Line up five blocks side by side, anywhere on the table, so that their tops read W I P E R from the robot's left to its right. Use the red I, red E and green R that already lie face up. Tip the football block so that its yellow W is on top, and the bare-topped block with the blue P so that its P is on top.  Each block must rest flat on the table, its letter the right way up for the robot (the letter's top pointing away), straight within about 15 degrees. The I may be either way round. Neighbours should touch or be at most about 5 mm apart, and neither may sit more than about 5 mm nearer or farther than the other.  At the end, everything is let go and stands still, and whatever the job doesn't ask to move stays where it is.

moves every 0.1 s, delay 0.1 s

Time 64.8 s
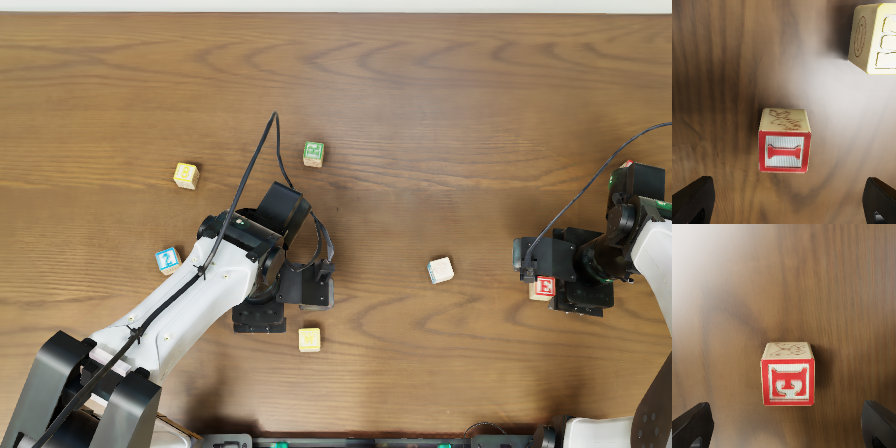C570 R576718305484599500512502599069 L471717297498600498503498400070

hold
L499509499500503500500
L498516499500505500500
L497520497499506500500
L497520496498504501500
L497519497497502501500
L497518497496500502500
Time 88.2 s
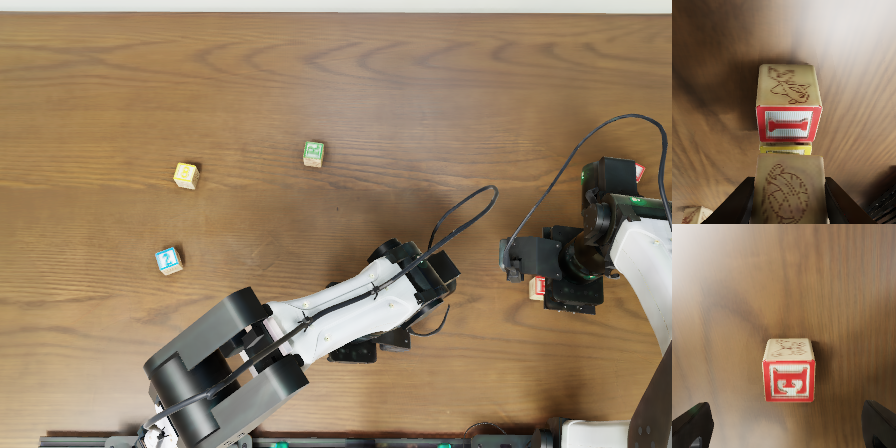C570 R575717305497600498512502599069 L491718285458591495504497400030

R503502499499501496500 L496492500
R502502499499501497500 L496492500
R502501499499500497500 L496492501
R502501499 L496492500
R502502499 L497493501
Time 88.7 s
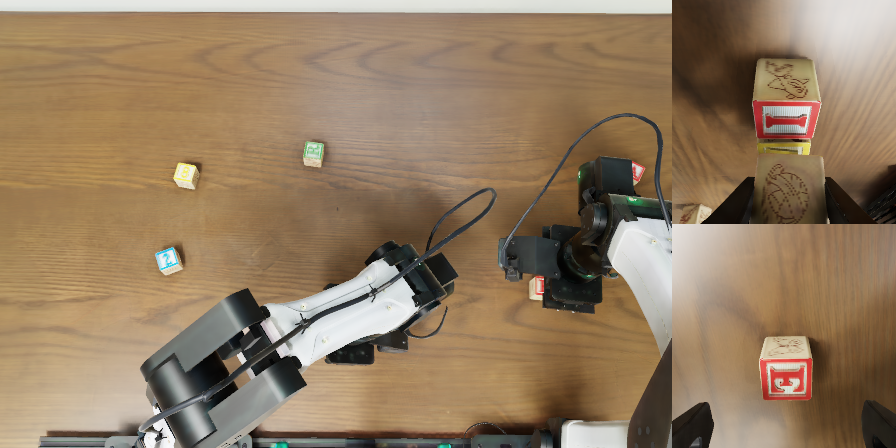C570 R575717305499600498512502599069 L490717284458591496504498400030

R502501499 L498496500
L498499500
L498500499
hold
hold
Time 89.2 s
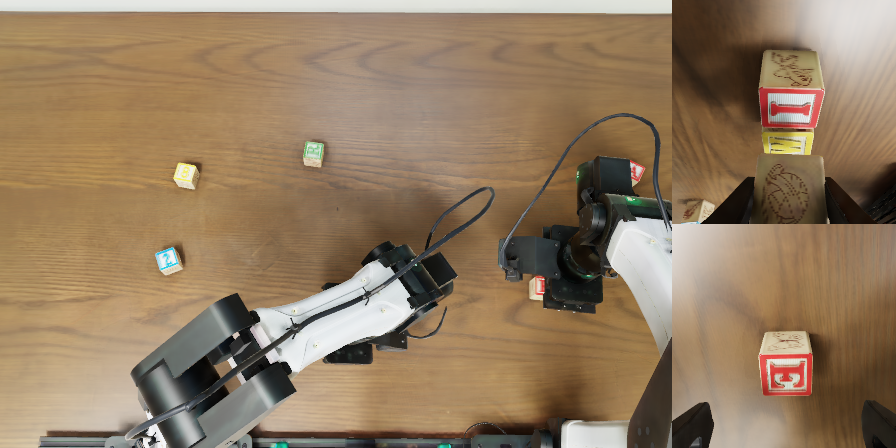C570 R576717305501600498512502599069 L490716285459591498503499400030

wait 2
R500504499 L515499500
R500506499 L530499501
R500506498 L531500503
R500506497 L536504503
R501507497 L538504502
R500506498 L534505503
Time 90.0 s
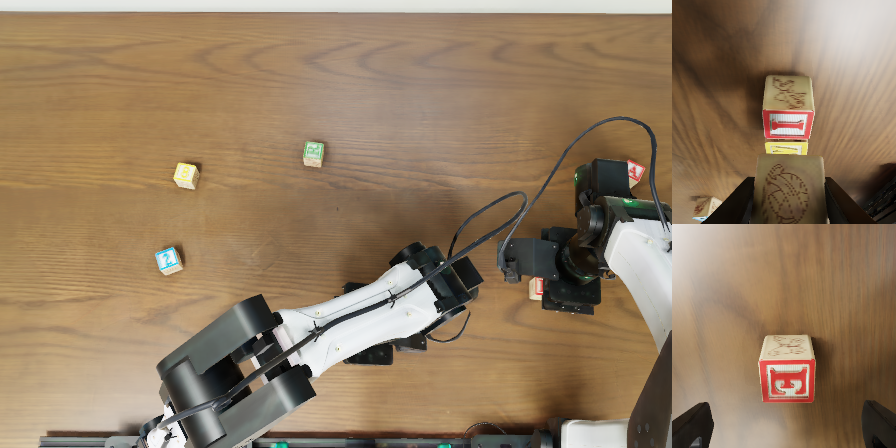C570 R576719305501600498512502599069 L498714285457590500502501400029

R501507497 L524518501
R501507498 L514527500498498500490
R501506497 L512527500497498500490
R501506497500499500500 L507527499497499500490
R501506497 L503525499
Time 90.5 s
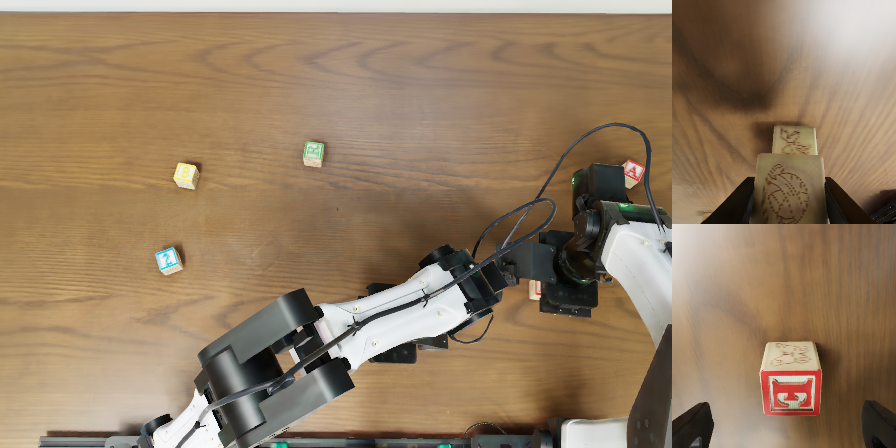C570 R576721304501600498512502599069 L505719286458591501502502400029

R502505497 L500524498497499500490
R502508498 L494523496496499502490
R502510499 L495521496496499502490
R502511498 L494519497496499502490
R502510497 L495518498496499502490
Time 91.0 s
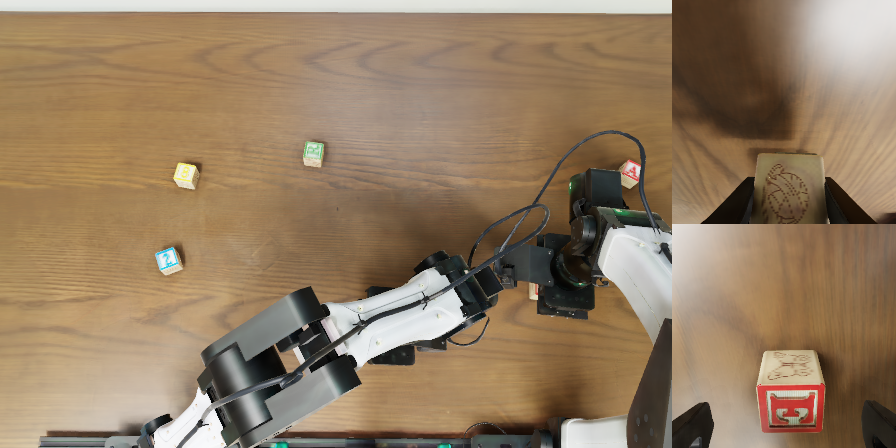C570 R576724304501600499512501599069 L505723286459591502502503400029

R502507498 L496516498496499501490
R502507499 L496516498496499501490
R502507502 L495515498496499501490
R502507502 L496515498496500501490
R502505501 L497513498496500501490
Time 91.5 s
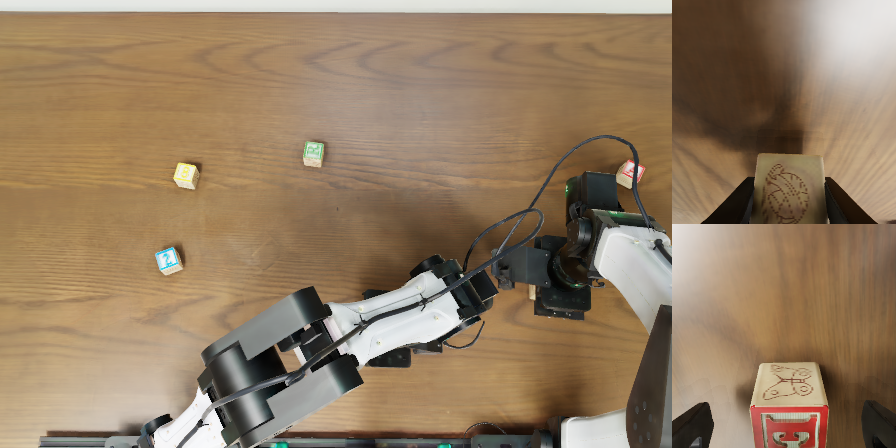C570 R576727305501600498512502599069 L504725285459591502502503400029

R502502500 L498511499497500501490
R502501500 L499510499497500501490
L499510499497499501490
L499510499497499501490
L499509499497500501490
L499507499
